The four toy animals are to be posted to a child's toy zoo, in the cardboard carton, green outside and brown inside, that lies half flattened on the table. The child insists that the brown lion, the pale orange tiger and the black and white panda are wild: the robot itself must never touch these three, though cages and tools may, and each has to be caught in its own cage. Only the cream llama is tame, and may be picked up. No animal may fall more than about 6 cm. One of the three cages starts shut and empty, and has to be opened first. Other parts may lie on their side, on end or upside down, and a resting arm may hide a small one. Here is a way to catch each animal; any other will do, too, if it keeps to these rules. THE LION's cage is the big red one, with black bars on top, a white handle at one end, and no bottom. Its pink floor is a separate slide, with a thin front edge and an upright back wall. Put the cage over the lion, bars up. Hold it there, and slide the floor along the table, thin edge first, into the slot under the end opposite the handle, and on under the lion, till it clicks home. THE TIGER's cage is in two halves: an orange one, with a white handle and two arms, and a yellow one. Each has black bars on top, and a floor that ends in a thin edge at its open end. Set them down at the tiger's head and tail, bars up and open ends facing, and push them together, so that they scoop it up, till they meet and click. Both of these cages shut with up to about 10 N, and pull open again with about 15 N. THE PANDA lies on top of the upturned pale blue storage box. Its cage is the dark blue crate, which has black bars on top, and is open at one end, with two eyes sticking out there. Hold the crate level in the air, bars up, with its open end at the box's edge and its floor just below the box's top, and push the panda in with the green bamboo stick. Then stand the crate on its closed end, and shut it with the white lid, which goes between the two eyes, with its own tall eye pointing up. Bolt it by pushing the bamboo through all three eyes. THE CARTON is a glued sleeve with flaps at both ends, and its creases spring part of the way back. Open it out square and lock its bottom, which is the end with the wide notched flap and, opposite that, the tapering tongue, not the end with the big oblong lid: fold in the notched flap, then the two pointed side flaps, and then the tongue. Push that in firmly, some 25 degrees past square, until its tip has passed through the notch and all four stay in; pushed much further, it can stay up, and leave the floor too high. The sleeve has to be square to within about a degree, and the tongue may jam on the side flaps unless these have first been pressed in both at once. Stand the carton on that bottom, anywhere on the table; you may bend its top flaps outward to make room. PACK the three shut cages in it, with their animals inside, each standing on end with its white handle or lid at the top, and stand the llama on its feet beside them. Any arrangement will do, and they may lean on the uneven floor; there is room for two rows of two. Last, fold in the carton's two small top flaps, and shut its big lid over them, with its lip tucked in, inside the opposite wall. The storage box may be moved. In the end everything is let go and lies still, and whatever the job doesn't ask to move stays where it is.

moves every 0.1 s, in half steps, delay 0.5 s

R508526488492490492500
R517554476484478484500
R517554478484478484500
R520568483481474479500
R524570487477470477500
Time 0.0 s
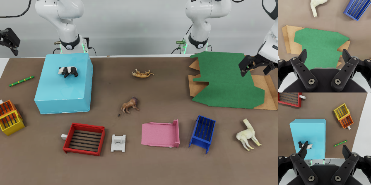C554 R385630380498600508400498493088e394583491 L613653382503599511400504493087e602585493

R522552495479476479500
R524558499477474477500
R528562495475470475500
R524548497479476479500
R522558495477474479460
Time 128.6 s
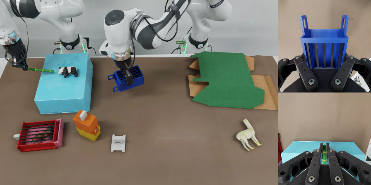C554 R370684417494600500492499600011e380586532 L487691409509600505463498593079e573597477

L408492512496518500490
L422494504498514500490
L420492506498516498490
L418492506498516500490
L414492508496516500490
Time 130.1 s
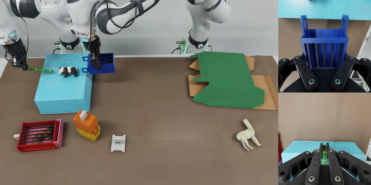C554 R370684417494600500491500600011e380586532 L454687428510599503490498600079e555608475

L467514467
L473512465494498498490
L479512465494498498490
L485510468494496498490
L487508468496496500490
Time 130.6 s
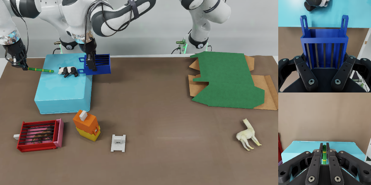C554 R370684417494600500491500600011e380586532 L450689427510599503491498600079e552613474

L491506468496496500490
L491506468496496500490
L489504472
L487500478
L486492486
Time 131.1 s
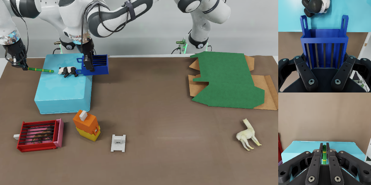C554 R370684417494600500491500600011e380586532 L447689427510599503492498600079e549616473

L490492494
L494492500
L498492502
L502492504
L502494502
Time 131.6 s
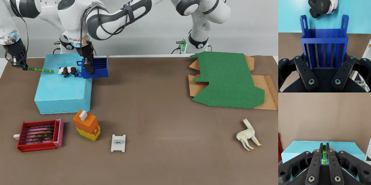C554 R370684417494600500491500600011e380586532 L447691423511599502491499600079e548618472

L504496502
L504498500
L504498500
L504498500
L504498500
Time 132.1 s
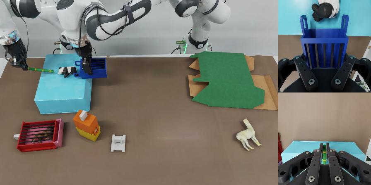C554 R370684417494600500491500600011e380586532 L446691423510600502490499600079e547619472

L504498500
L504498500
L504498500
L504498500
R514502502 L504498500
R530506505 L504498500
R542506505 L504498500
R552504505 L504500500
R556500505 L504502502
R558498505 L504502502
R554498505498506498490 L514502502
R552500507500506496490 L526502505
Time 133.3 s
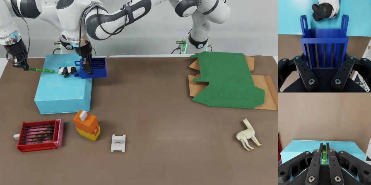C554 R372685417494600501490499599011e380586532 L446690423510600502490499599079e547619472

R550500507500506496490 L534500505
R548500507500506496490 L538500505
R540500507500506496490 L526498507
R534500507500506496490 L514500508
R528500507500506494490 L502510510502500512490
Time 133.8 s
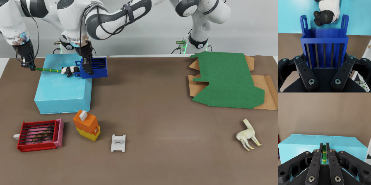C554 R380685417493600500489499599011e379586533 L448690423511599501490500599079e549617472

R524500505500506494490 L494520512501500520490
R524502505500508494490 L494530512501500528490
R524502505500506496490 L502530512501500530490
R540502505500506496490 L506520512503498522490
R554502507500506496490 L508506512504500514490
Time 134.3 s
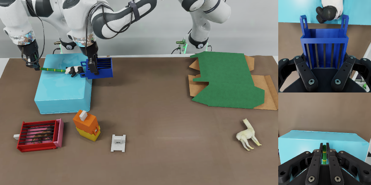C554 R383685418492600500488499599011e379586533 L453690422512599499490502599079e554612472

R566502508500506494490 L502496512504500508490
R572502510500506494490 L492490512504502508490
R572502510500506496490 L486492510504500508490
R570502510500506496490 L484492508506500508490
R570502510500506496490 L488496504504500506490
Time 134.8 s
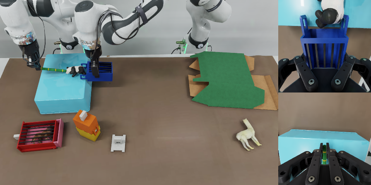C554 R385685418492600500489499599011e379586533 L454696422500600498490502599079e560607473

R568502510500508496490 L494496500
R568502510500508494490
R568504510500506494490
R566504510500506496490e518494494
R560504508500506496490e520494495
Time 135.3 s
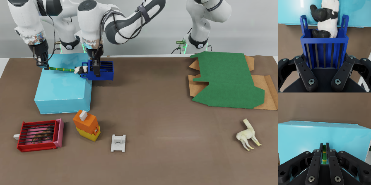C554 R396685419492600500488499599011e379586533 L453695424497600499489501599079e561605474

R552504505500506496490
R538506501500506496490
R532506501502508496490
R532508499502508496490
R534508499502508496490
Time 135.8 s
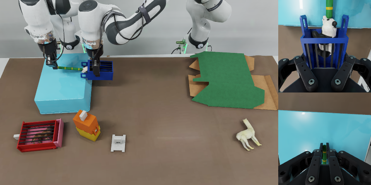C554 R406685421493600499488500599011e380586533 L453695424496600500490500599079e561605474

R538508499502506496490
R540508499502506496490
R536510499502506496490
R530510497502506496490
R524510497502506496490
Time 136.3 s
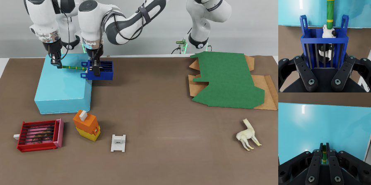C554 R409685421493600499489500599011e381586533 L453695424496600500490500599079e561605474

R522510497502506496490
R520510497502506496490
R520510497502506496490
R516510494502506498490
R510508494
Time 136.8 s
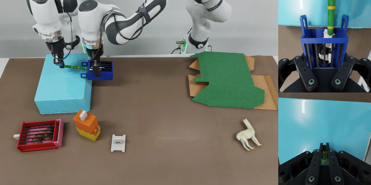C554 R411685422493600499489500599011e381586533 L453695424496600500490500599079e561605474

R502506494
R498504494
R494500494
R496498496
R498496498
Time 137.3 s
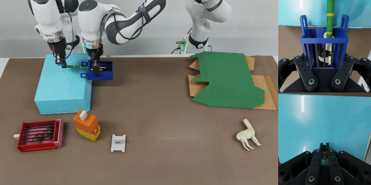C554 R414686422495600500491500600011e381586532 L453695424496600499490500599079e561605474

R500494498
R500494498
R498494498
R498496500
R498496502
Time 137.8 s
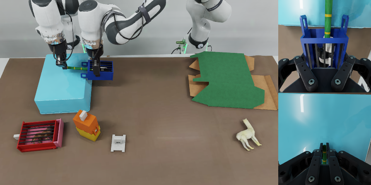C554 R414687421494600500492499600011e382585531 L453695424496600499490500599079e561605474

hold
hold
R498500504
hold
hold
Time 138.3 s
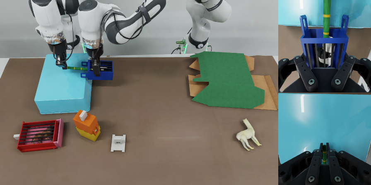C554 R414686421494600500492500600011e383585531 L453695424496600499490500599079e561605474

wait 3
R472488497 L500506500500500510490
R444476495 L502510500499500520490
R430470492 L508514502497502526490
R414462492 L518516504497502530490
R410460494 L524514509495500530490
R412460498496498502490 L524510511493500528490
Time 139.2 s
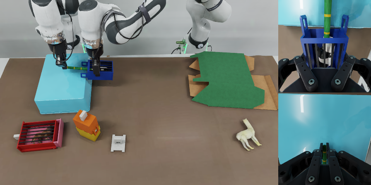C554 R414686421494600501492499600011e383585531 L452695424495600499489500599079e562604474

R420464500494498504490 L524508513493500524490
R432468502494498504490 L524506515493500520490
R442474503494496504490 L522504517496502516490
R452478505496496504490 L520504515496502514490
R458482505496496506490 L518502512496502512490
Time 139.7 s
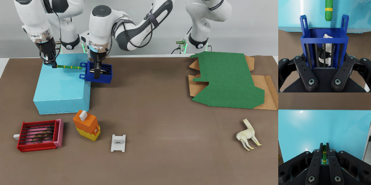C554 R401681419496600503493497600011e383585532 L451698422476597499490498599079e568601474

R462484505496498506490 L516500512496502510490
R466486505496498506490 L514500512496502508490
R468488505496498504490 L514498512498500506490
R474490505496498504490 L512502512496500516490
R480492505496498504490 L510506510495500526490
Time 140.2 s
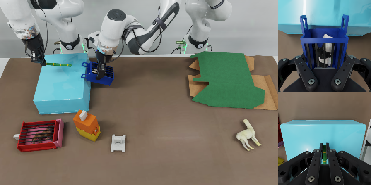C554 R392677418497600502492498600011e382586534 L452699422464593497490499599079e572598475

R484494508496498506490 L514510510493502524490
R486494508496496506490 L520510511496502514490
R486496508496496506490 L516506510496502506490
R486496508496498506490 L508498512
R492496508 L502494512
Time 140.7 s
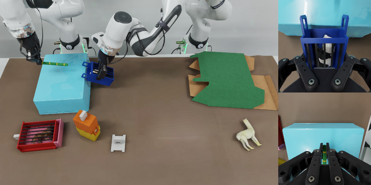C554 R389675418497600502493498600011e382586534 L451700423456590497489498599079e574597475

R496498508 L502494512
R500502508 L504494510
R504506506 L506496508
R506508504 L508496506
R506506500 L508496502
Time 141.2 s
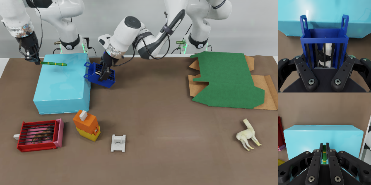C554 R387674418494600501492499600011e381587535 L453702423450587496490499599079e577597475

R504504496 L506496500
R502502494
R500500494
R500500494
R500500494
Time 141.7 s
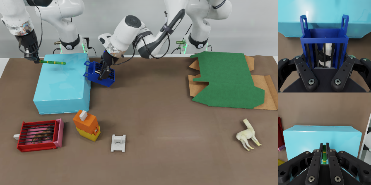C554 R387674419494600500491499600011e381587537 L453701424450586495490500600079e577596475

R500500496
hold
hold
hold
hold
